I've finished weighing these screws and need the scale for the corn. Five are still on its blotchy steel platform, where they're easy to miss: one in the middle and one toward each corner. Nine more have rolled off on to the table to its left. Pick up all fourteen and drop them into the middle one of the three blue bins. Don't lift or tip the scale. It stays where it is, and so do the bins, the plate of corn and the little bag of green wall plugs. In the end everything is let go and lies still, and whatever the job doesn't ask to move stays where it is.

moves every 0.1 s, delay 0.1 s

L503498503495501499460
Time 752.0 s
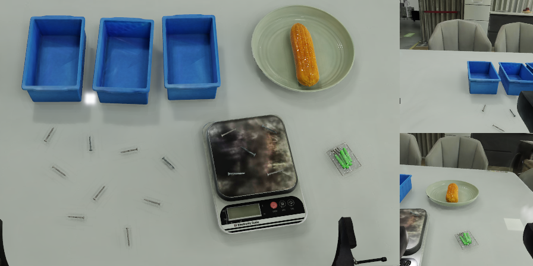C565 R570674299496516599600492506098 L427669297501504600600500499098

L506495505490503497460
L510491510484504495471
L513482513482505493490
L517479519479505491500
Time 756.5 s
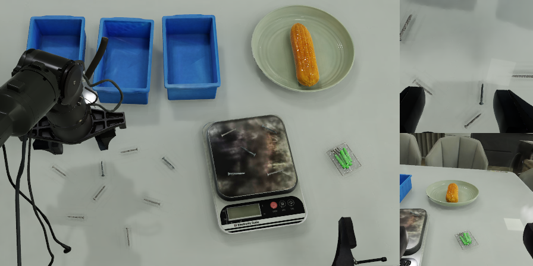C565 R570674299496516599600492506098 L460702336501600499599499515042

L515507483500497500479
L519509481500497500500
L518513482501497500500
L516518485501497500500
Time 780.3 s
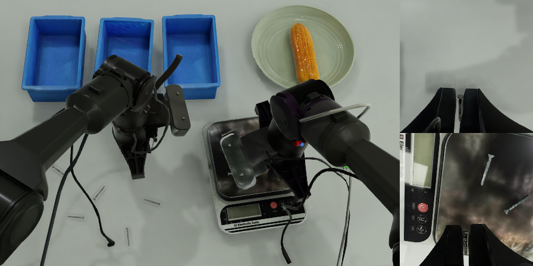C565 R538699326500600500467500594003 L482714340499600499516499401004

R504481489497499499497 L501518502500498499496
R505481489497499499497 L501518502
R504481489497499499497 L501518502
R504484490497499499497 L501518502
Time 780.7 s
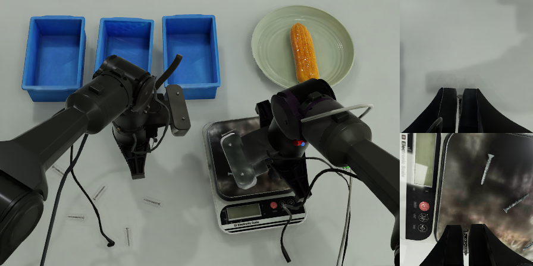C565 R538698325500600500467500594003 L482714340499600499516499401003

R504487490496499498497 L501518502
R504488490496499498497 L501508502
R504488490496499499497 L501498502
R504489490497499499497 L500489502
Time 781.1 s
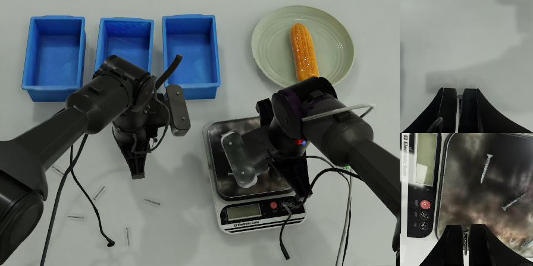C565 R538697325500600500467500594003 L482714340499600499516499401003

R504489490497499498497 L501480502
R504489490497499498497 L501482503
R504489490496499499497 L502486503
R505489490496499499497 L501492503
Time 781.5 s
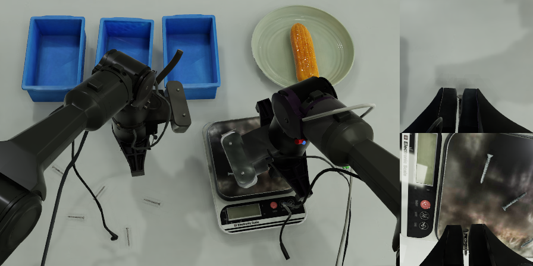C565 R538697325500600500467500594003 L482710340499600498516499401003

R505489490496499499497 L501496503
R504489490497499498497 L502496504
R504489490497499498497 L502496504
R504489490496500499497 L502496504
R505489490496500499497 L501496503
R504489490497500499497 L501496503
R504489490497499499497 L501497503
R504489490496499498497 L502497502
R504490490496499498497 L502497502
R504489490496500499497 L502497502
R505490490497500499497 L501497503
R504490490497499498497 L501497503
R504490490496499498497 L501497502
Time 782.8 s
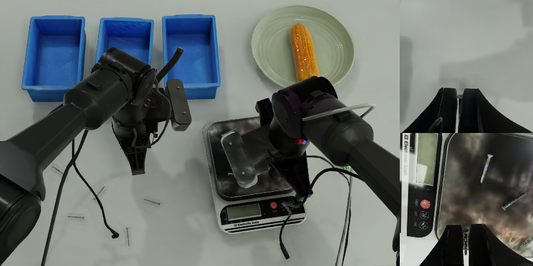C565 R538697326500600500466500594003 L482710340499600499517499401003

R504490490496500499497 L502497501
R505490490496500499497 L502498501
R504490490497499498497 L502498501
R504490490497499498497 L501498501
R504490490496500499497 L501498501
R505490490496500499497 L501498501
R504490490496500499497 L501498501
R504490490497499498497 L501498501
R504490490497499498497 L501498501
R504490490496500499497 L501499501
R505490490496500499497
R504490490496500499497
R504490490496499498497 L502485506504495496499
R504490490497499498497 L502471512508491493499
R504490490497500499497 L500457527513485490499
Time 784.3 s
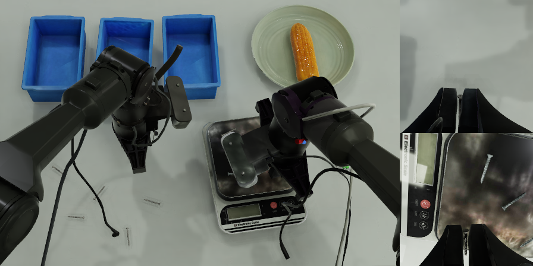C565 R538697326500600500466500594003 L482706341501600502521501402003

R505490490496500499497 L498451540515481489499
R505490490496500499497 L496457558516477488499
R504490490496499498497 L494465569516475487499
R504490490497499498497 L492486571514476488499
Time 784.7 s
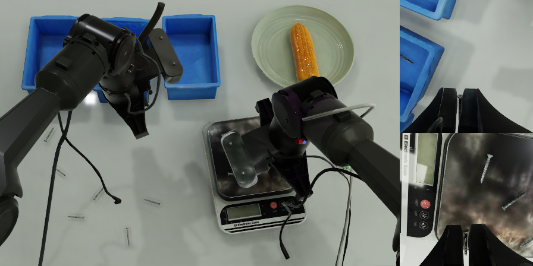C565 R538697326500600500466500594003 L481690357511597521544514411003

R504490490497500499497 L492506570511477489499
R505490490496500499497 L496522558509481490499
R505490490496500499497 L499528547508484491499
R504490490496499498497 L502517530506491494518
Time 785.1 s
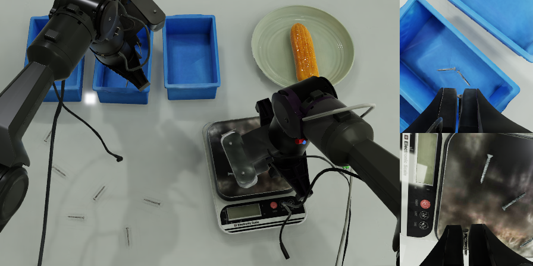C565 R538697326500600500466500594003 L477697375512595529565515426003

R504490490496499498497 L504504520506496496518
R504490490496500499497 L505494513506499497513
R505490490496500499497 L505491511506500497500
R504490490497499498497 L505491510506500497500
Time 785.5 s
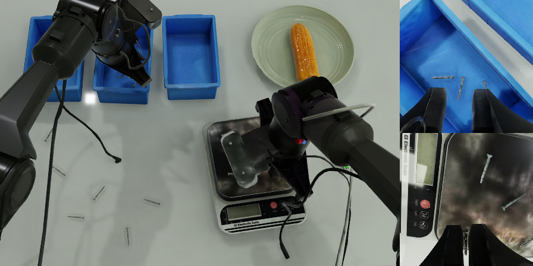C565 R538697326500600500466500594003 L477700377512595530568514428020

R504490490496499498497 L505491510506500497500
R504490490496500499497 L504492510506500498500
R505490490496500499497 L502482502504498498500
R504490490496499498497 L501471494501496498500
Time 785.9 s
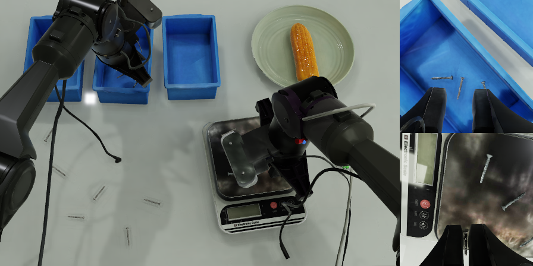C565 R538697326500600500466500594003 L477700377512595529568513428020

R504490490496499498497 L496470472497494499500
R504490490496500499497 L492473452494493499500
R505490490496500499497 L488489434491493501500
R504490490496499498497 L488506424489492502500
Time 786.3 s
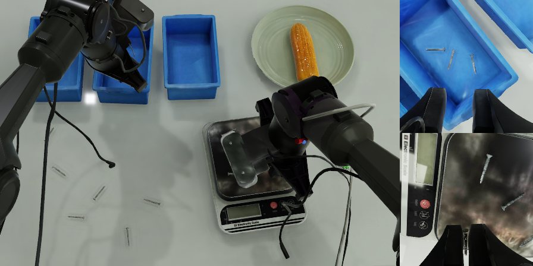C565 R538697326500600500466500594003 L473692362510597521574507433020

R504490490496499498497 L488522421488492503500
R505490490496500499497 L488530422489492503500
R505490490496500499497 L488534429491494503500
R504491489496499498497 L488535435491495504500
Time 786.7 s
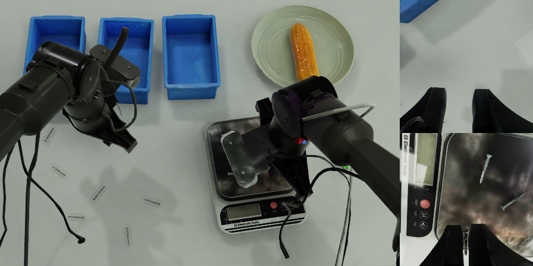C565 R538697326500600500466500594003 L468699334504600506580501440020

R505491489496499498497 L491532448493496504500
R504490489496500498497 L492529457494497504500
R505490490496500498497 L496520476497498502500
R505491490496500498497 L498514489
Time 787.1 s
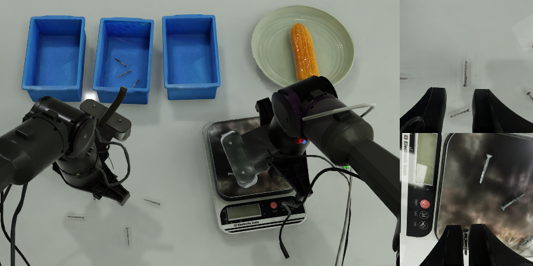C565 R538697326500600500466500594003 L465705318500600499583499444020

R505490490496500499497 L500510498
R504490489496500499497 L501509499
R505490489496499498497 L500510498
R505490490496499498497 L500510498
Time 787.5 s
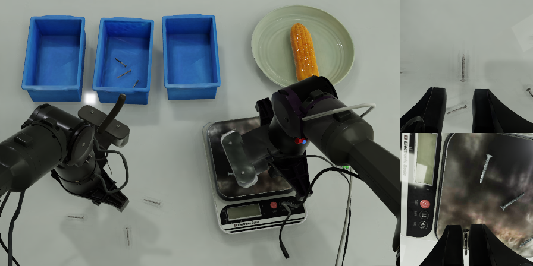C565 R538697326500600500466500594003 L465705318501600500583499444020

R504491490496499499497 L500510498
R504491489496500499497 L500509498
R505490490496499498497 L500509498
R505490490496500498497 L500509498
R504490490496500499497 L500508499
R504490489496500499497 L500508499
R505491490496500498497 L500508498
R505491490496500498497 L500508498
R504490489496500499497 L500508498
R504490489496500499497 L499508499
R504491490496499498497 L499508499
R505491489496500498497 L499508499
R504490489496500499497 L499507499
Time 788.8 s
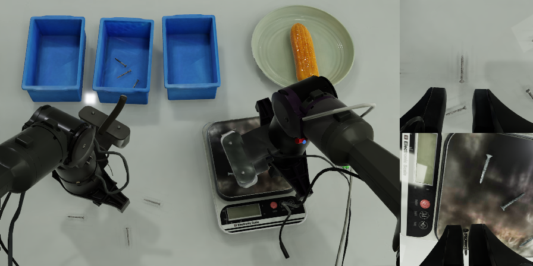C565 R538697326500600500466500594003 L465706318501600501583499444020

R505490490496500498497 L499507498
R505491490496500498497 L499507498
R504490489496500499497 L499507499
R504490489496500499497 L499507499
R505491490496500498497 L499507499
R505490490496500498497 L499507499
R494483498500502500497 L500513499498500502500
R483476506503505502497 L500519498497499503500
R469468516507509505497 L499522498497499503500
R461465522508511507497 L499522499
R453463528510514510497 L498519499
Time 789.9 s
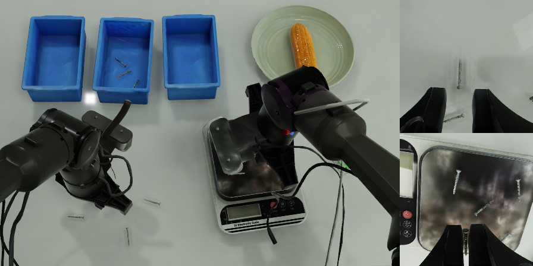C565 R528691333494599510473489596003 L466711317500600498584499445020

R447461532511516512497 L498517499
R442461536511518515497 L498515499
R438460541512519518497 L498515499
R436462546512520521497 L498514499499501501495
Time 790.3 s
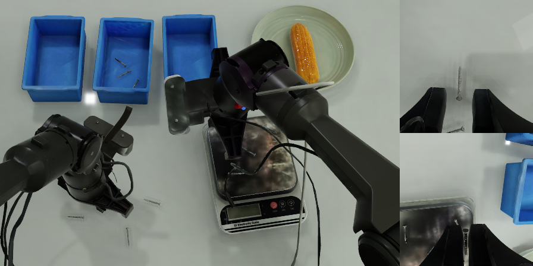C565 R508683345483596524493475597003 L465714317500600498584499446020

R436462549512521523497 L498517499499501501495
R439468550511521524497 L498516499500501501489
R443473551510521526497 L497516499499501502491
R454482549510520525497 L495516498498501502490
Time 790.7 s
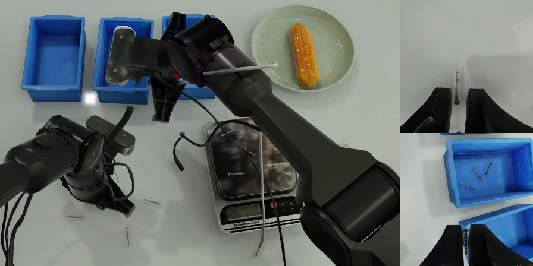C565 R485683362470588537522468592003 L467714318501600500583499445005

R462487547510519525497 L495516497498500502500
R475489540509517523497 L494516497498500502500
R483487534509515522497 L494516497498500503500
R491473523509509516517 L494506497498500503500
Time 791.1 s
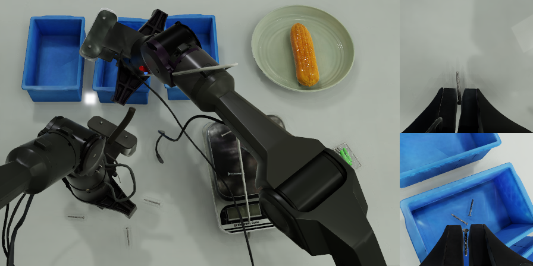C565 R475696373462580546545472585003 L467714318501600500583499444003

R497460515509505511517 L494497497498500502499
R510449505506503505511 L493489497497500502499
R520443497503502501500 L494481498498500502499
R536443488499501496500 L495482499
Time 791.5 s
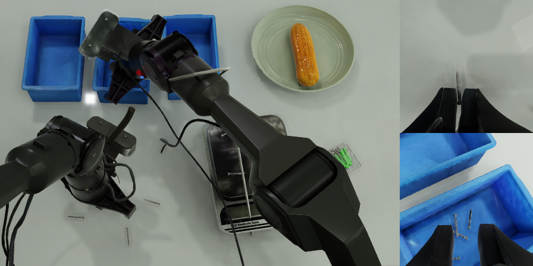C565 R475698375462579547549474583019 L466712317500600498584499445003

R549444481496501493500 L497488501
R562452474493501490500 L497495501
R570461469490501488500 L497497501
R575472465488501487500 L497497501
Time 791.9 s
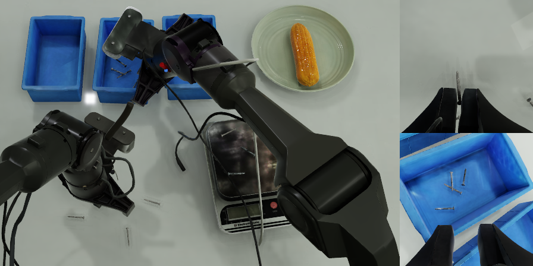C565 R492692367473589537547478586019 L467710317500600498583499445003

R577479462486501486500 L497498501
R576487461484502487500 L497498501
R575492460483502488500 L497498501
R569496463484503490511 L497498501
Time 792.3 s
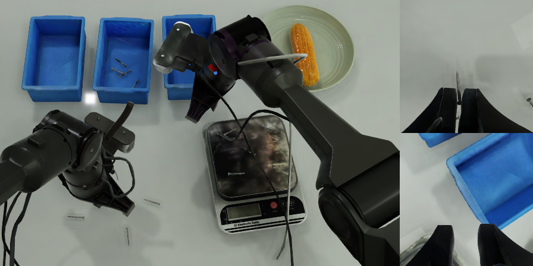C565 R516694356489597520546487588019 L467710317500600498583499445003

R564500464484503491511 L497498501
R551500470487503493505 L497498501
R541501473488502495500 L498498501
R526494481493501497500
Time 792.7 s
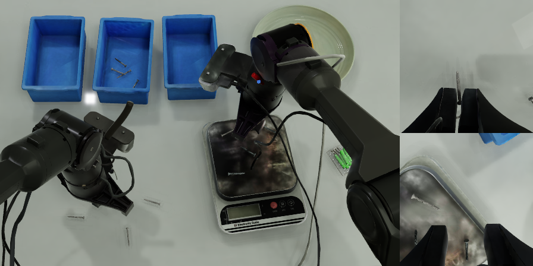C565 R533700348498600505548496587029 L466709317499600498583500445003

R515487486496500498500
R508483490
R506482491
R506482491
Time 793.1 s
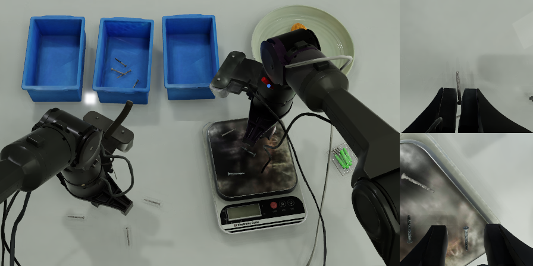C565 R535701347499600503549498587029 L466709317499600498583500445003

R506482491
R506482491
R505486492
R504492494
R503497497
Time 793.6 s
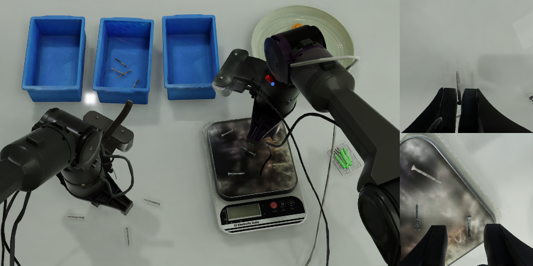C565 R536697346499600503548498588029 L466709317499600498583500445003

R502498498
R502498498
R502499499
hold
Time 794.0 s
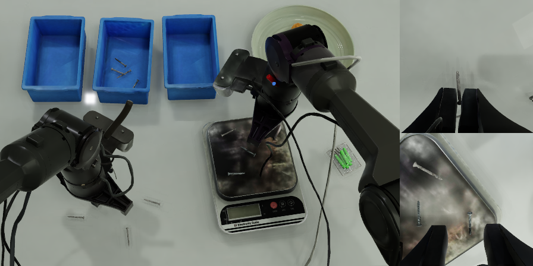C565 R536697345499600502548498588029 L466709317499600498583500445003

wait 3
R500505502498500500490 L503491511502497499499
R500512504497500499490 L505482523504493497499
R500516505497500499495 L509472538507488496499
R499519504 L510467546508484495499
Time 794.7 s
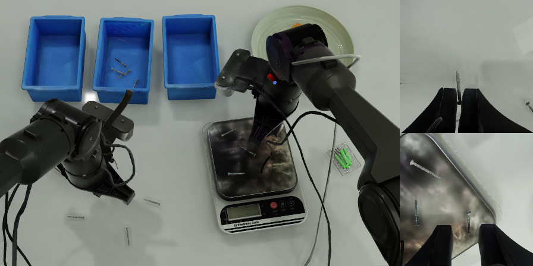C565 R537699346500600500548500588020 L467704324502600503586500450003

R499517503 L512464555509482493499
R498516504 L512465560509481493499
R499515503 L513466565510480492499
R499516501 L514467569510480491499
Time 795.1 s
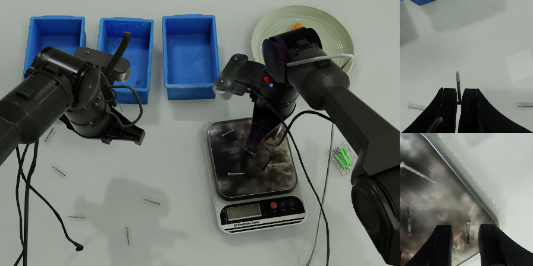C565 R537703346500600499548501588020 L471691344507599514595498468003

R499517500500500500494 L515473572511480490499
R499519500500500500494 L516479573511481489499
R499515501500500500489 L515494566511483489499
R499513501500500500492 L514506560511485490499
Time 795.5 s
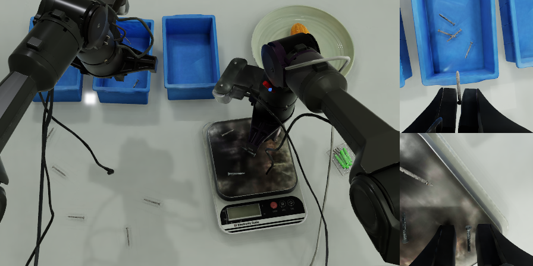C565 R537705346500600499548500588008 L475687367511596526599492489003

R499514500500500500491 L512516546510487490499
R499514500500500500495 L511518538511489490499
R499514500 L509506526511493492518
R499514500 L508493517510497494518
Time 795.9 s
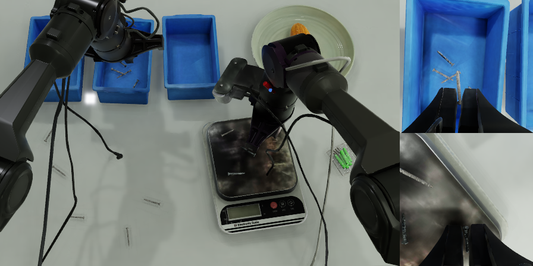C565 R537705346500600500548500588004 L476698377512594531599487501007

R500514500 L507485511508499495512
R500514500 L506482510508500496500
R499514500 L506482509507500496500
R499514500 L506482509507500496500
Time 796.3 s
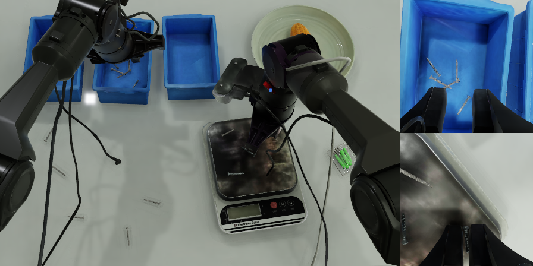C565 R537705346500600500548500588004 L477699378512594532599487502019

R499514500 L506482509507500496500
R500503500 L506473501505498496500
R499494500 L506464493503497496500
R499485500 L506462472499496496500
R499476501501500501497 L507461455497495496500
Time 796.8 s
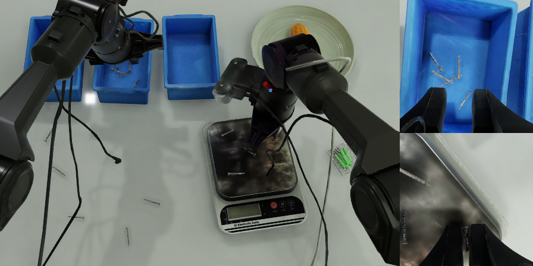C565 R537704346500600499548500588004 L476696374511595528599487506019

R499479501 L510475437495495497500
R499487502 L511490426493495498500
R499494502 L511505419491496499500
R499497502 L510513419492496500500
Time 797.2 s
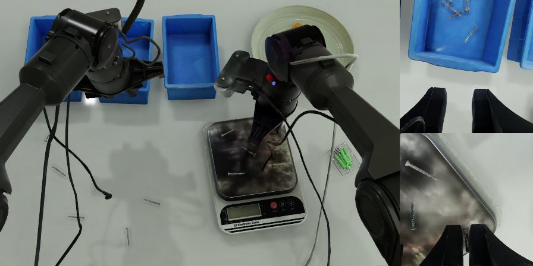C565 R537700346500600500548500588004 L477693349508598516599490513019

R499497502 L509520421492497501500
R498497502 L508525422492498502500
R498497502 L507526429493500502500
R498497502 L506527434494501503500
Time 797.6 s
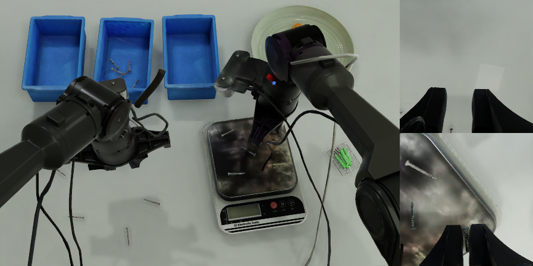C565 R537699346500600500548500588004 L478701321503600504599496516019

R499498502 L505524447495501503500
R499498502 L504521457496501503500
R498498502 L503513475
R498498501 L502507489
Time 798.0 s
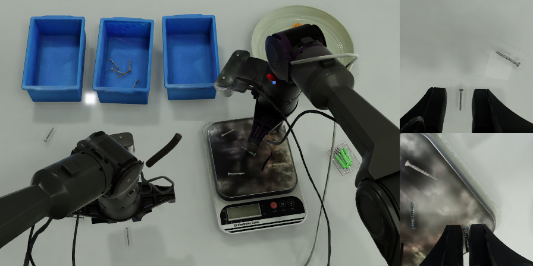C565 R537699346500600500548500588004 L479707306499600498599501515019

R498498501 L502504497
R499498501 L502503498
R499498501 L501503498
R498498501 L501503498
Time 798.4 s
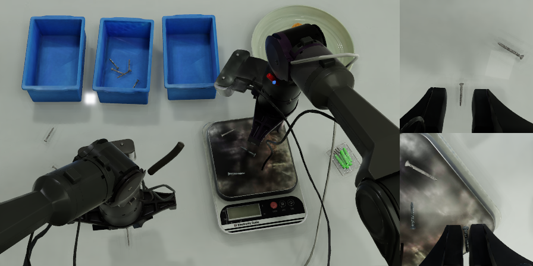C565 R537699346500600501548500588004 L479707306499600499599501515019

R498499501 L501504498
R499498501 L501504498
R499498501 L501504498
R498498501 L501504498
R498498501 L501504498
R498498501 L501503498
R499498501 L500503498
R499498501 L500503498
R499499501 L500503498
R498499501 L500503498
R499499501 L500503498
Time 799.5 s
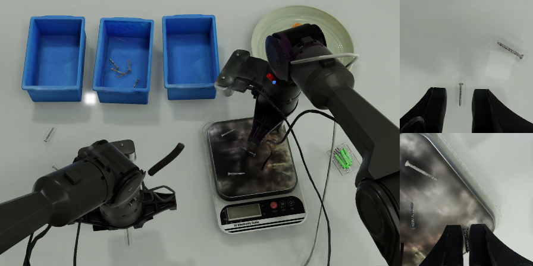C565 R537699346500600501548500588004 L479707306499600499599501515019

R499499501 L500502499
R498498501
R499499501
R499499501
R498499501
R499499501
R499499501
R499499501
R486490506504499502497 L501508499500501500500
R473481511508498503497 L501515498500502500500
R456472516513496506497 L500518499
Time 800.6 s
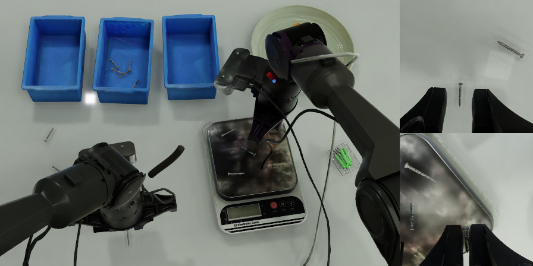C565 R535697348499600504547497588004 L480708305500600500599500515019

R443467518516495508497 L500519499
R432465522518495511497 L500517500
R425463526520495513497 L500515500
R419466531521496515497 L500513499500502500495
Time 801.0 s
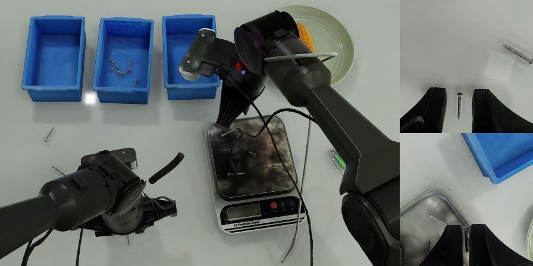C565 R516686353489597520542487590004 L480713305500600500599500514019

R415471533521497517497 L500513499500502500495
R416480538521499519497 L499510499499502501490
R418486542521500520497 L498510499499501501492
R430499545520502520497 L496510498498501502491
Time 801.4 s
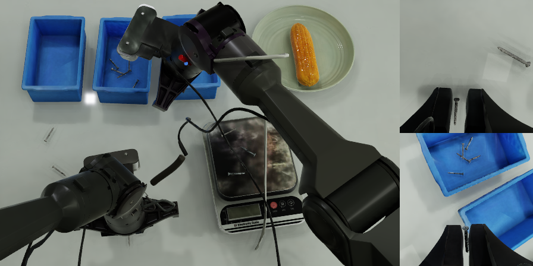C565 R489682363472589536541477588004 L481714306502600502599498513005

R442507547519504520497 L495510497498501502495
R460512544517505519497 L495510497497500502500
R471511540517505518497 L495510497497500502500
R481497528514504514516 L495500497498501502500
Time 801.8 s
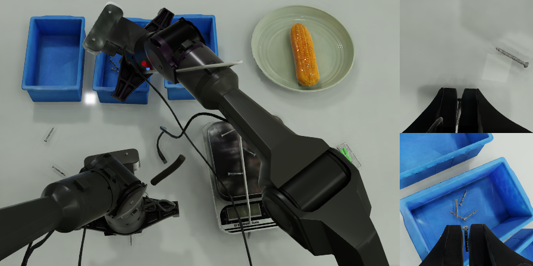C565 R476694374462580547548474584004 L481714306502600502599498513002

R488485519511503510516 L495491497498501502499
R500473506506502505511 L495483497498501502499
R509464498503501502500 L496475498
R524464487499501498500 L499479501
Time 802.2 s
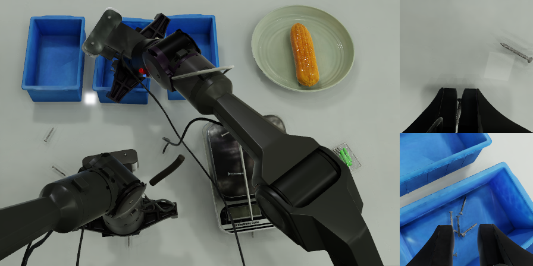C565 R476697375462580547550474583018 L480711305501600500599499513002

R536466478496501495500 L499487501
R548474469493501492500 L499494501
R555483463490501489500 L499496501
R560492457487501488500 L499497501
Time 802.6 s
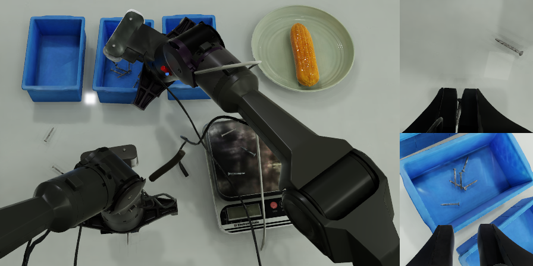C565 R492691363473589536548480585018 L480708305501600500599499513002

R563499454486501488500 L499496502
R563505454485501488500 L499497502
R562510454484502488500 L499497501
R557514457484502489500 L499496501
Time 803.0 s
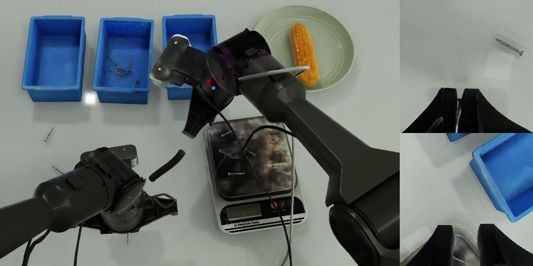C565 R514692347488598518547489588018 L480708305501600500599499513002

R552518459484503490500 L499496502
R542519467487502492500 L499497502
R534520473488502494500 L499497501
R520514484493501496500 L499496502
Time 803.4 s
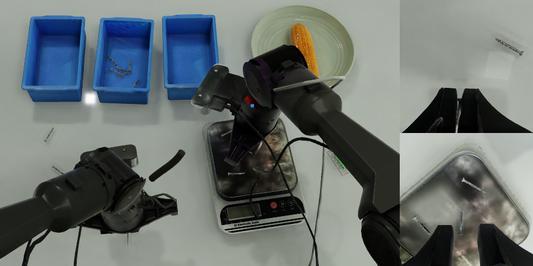C565 R530696336498600503549498587018 L480708305501600500599499513002

R509509491496500498500 L499497502
R503505495 L499497502
R502504497 L499497501
R502505497 L499496501
